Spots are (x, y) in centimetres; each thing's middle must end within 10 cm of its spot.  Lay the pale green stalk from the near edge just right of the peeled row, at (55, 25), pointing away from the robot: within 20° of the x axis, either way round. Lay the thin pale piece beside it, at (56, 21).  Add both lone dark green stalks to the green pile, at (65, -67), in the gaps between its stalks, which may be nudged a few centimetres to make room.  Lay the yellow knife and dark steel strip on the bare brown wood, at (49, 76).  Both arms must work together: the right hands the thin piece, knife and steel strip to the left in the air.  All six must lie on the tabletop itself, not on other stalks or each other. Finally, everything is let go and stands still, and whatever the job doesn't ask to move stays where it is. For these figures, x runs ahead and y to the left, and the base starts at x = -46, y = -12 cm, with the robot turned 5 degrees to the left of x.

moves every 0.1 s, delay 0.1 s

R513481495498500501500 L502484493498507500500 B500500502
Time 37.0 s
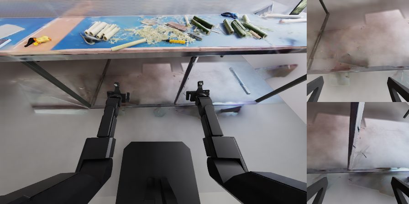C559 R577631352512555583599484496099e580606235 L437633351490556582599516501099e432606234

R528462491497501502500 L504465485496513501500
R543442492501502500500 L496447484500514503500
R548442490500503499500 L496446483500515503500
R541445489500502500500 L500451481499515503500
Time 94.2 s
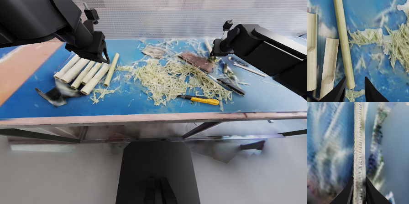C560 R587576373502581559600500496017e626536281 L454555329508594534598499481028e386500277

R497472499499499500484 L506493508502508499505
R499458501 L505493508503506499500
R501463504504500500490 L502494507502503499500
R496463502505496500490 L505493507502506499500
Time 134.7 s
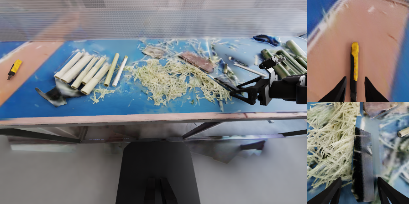C560 R588576307460574554580500560056e648508224 L325556340475573564593500537027e368516238

R503500503500501500460 L529503490498511500505
R502500502500501500460 L537504491498514499505
R502499502500501500460 L532503492498512500500
R501499502500501500469 L530504490498511500500
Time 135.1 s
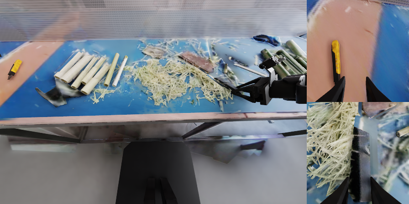C560 R588576308460574554580500560032e648508224 L337553338486571568598500521032e367513231

R501499502501501500469 L535504490498513500500
R501499501501500500469 L531506490497511500500
R500484500 L528507490497510500506
R500470501 L530507490497511500506
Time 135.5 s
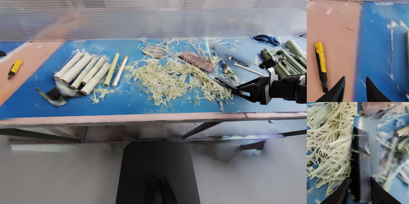C560 R588576308460575553580500560032e648508224 L348551336496571570600500506033e367511226

R500459502 L532507489497512500500
R490460505504497500490 L534506489497512499500
R477467504504493500490 L535506489497513499500
R470475503503492501490 L532506490497512500500
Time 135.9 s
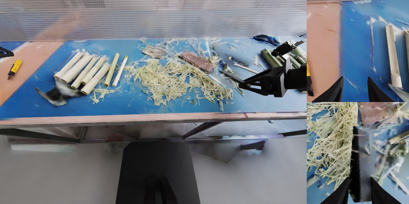C560 R588566308460576551579501561032e648508222 L361549334507571570599501489037e367510224

R462482505503489501490 L529506490497510500506
R460488505503488501490 L530504490498511499506
R457490506503488501490 L532503489498512499500
R457490504503488501490 L531502490498511500500
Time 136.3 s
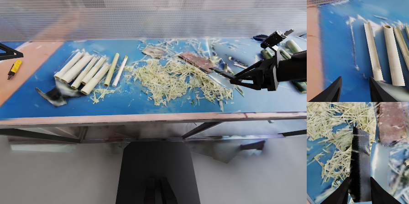C560 R572562310452576544569502572032e648513233 L374549331519572567596501472042e367509222

R458488504504488501490 L532501490498511500500
R460489504503488501490 L532500491499512499500
R460489505503488501490 L532498491499512499505
R460489506503488501490e489521539 L531497492499511499505
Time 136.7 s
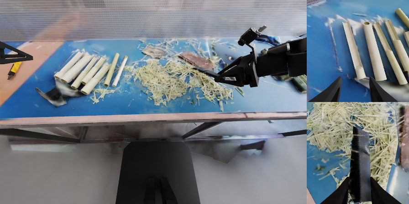C560 R559560311446576537559502581031e646519245 L384549329528573562591501459043e367509222

R461489507503489501490e487522539 L534495493500512499500
R460492506502489502490 L535494494501513499500
R463495505502489501490 L537494495501513499500
R464493507502490501490 L538495496500513499500
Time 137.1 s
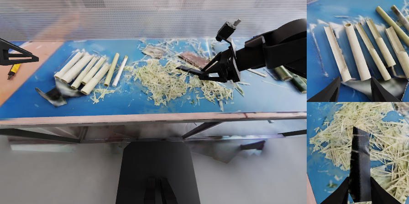C560 R543558312440575528544501590031e640526261 L395547325536573557584501446047e367509222

R464492508502490500490 L540496495500514498506
R462492508502490501490 L538495495501513498506
R463494507502490501490 L537496495500513499500
R464494507502490500490 L538495494500513499500
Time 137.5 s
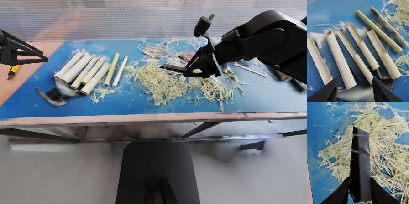C560 R528556314436574520530501595031e631530276 L407546323545574551574501433052e367510225

R464494508501490500490 L539495495501513498500
R463493508501490500490e468508532 L538495493500514498500
R464494508501490500490e467508530 L536495494500514499506
R462493508501490502490 L537494495501513499506
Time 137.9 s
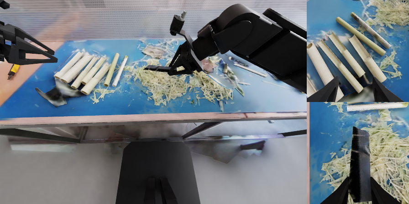C560 R514556315435575509514501599031e619532289 L419544321553574542562501422053e367513230

R464493510501491501490 L537494493500513499500e501517519
R464492510501491501490 L537494492500514499500e502518521
R463493509501491500490 L539500492499514497500
R464495508501491500490 L537503491498513498500
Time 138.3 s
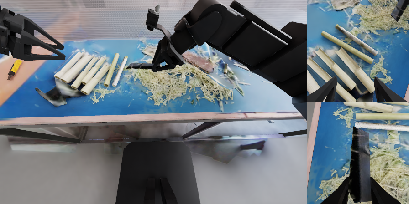C560 R499553317433574500499500600031e605534300 L431541319559573535549502413058e367518237

R463494508500491500490 L536500491499513499505
R464494508500491500490 L536496491500514499505
R463494509500491500490 L537496491500514499500
R464494509500491500490 L531507496499509499500
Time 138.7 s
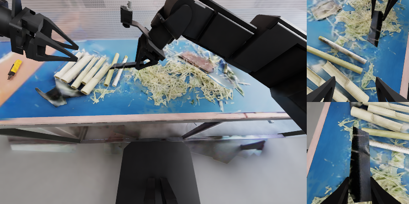C560 R484552318434574490484499599031e590532308 L443540317564573525534502406062e369522245

R466494510501492500490e461495512 L525515499499505499500
R471495509500494500490e467495509 L517521500
R476494508500496501490 L515520498497502500500
R489494507 L511517496496502500500
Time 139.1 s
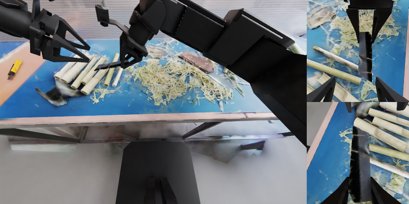C560 R471552320436575481471500596031e576531312 L450542318565572523530504405062e371524251

R497495505 L511516497497502500500
R501497503 L512517498
R501497502 L514519497497502500500
R501497502 L512518496497502500500
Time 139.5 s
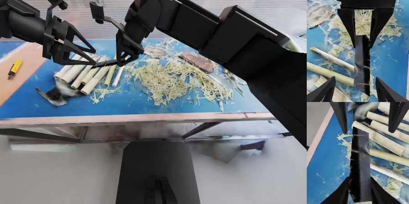C560 R469551321436575481471500596031e573530313 L453545319565573523530504405062e371526253

R501497501 L510516496497502500500
R501497501 L510515497497502500500
R501498501 L511515496497502500500
L511516496497502500500
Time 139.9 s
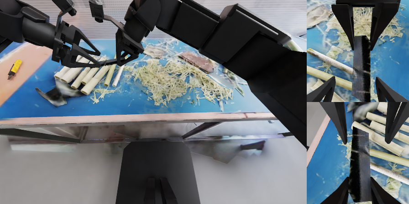C560 R469551321436575481471499596031e573529313 L455547320565573523530504405062e372527254

L508514495497502500500
L507512495497502499500
L505510495497501500500
L504510495497501500500
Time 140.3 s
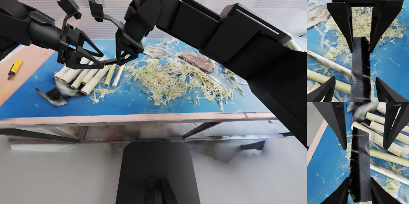C560 R469550321436575481471499596031e573529313 L457548320565572522530503405062e372528255

L505509495
L504509495498502500500
L504507496
L502504498
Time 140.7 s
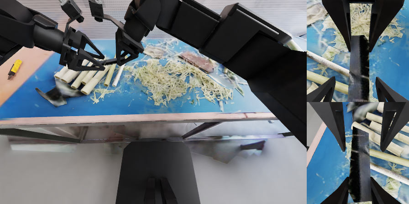C560 R469550321436575481471499596031e573529313 L457550319565573521529501404062e372528255

L501503499
hold
hold
hold
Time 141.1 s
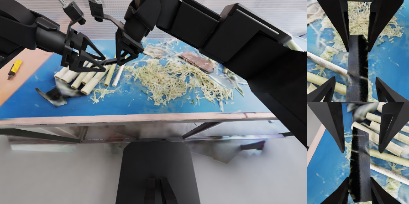C560 R469550321436575481471499596031e573529313 L458551319565573520529501404062e373529256

L500500500500500500460
L500500500500500500460
L500500500500500500460
L500500501499499500471
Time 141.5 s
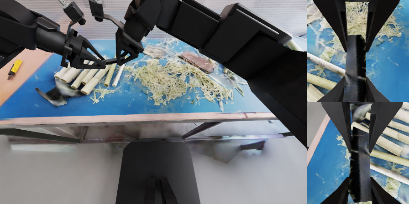C560 R469550321436575481471499596031e573529313 L458551318566573520528501404029e373529256

L500500501499500500471
L500500501500500500471
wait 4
R500500500500500500522
R500500500500500500522
